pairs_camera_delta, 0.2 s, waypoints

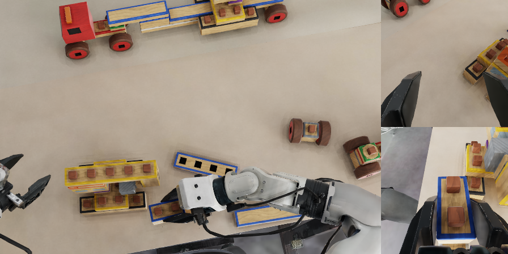R -42 153 849, -84 35 41, -23 -92 31, 31. L -285 75 827, 49 -51 70, 82 55 -18, 62. Camera 929, 0 -32 -95

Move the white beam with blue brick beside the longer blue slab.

R: position x=+1 y=-2 z=-2 rotation rx=+0.2 ry=-0.1 rz=-0.1 grip=-31 | L: position x=-1 y=+0 z=+1 rotation rx=-0.2 ry=+0.3 rz=+0.4 grip=+1
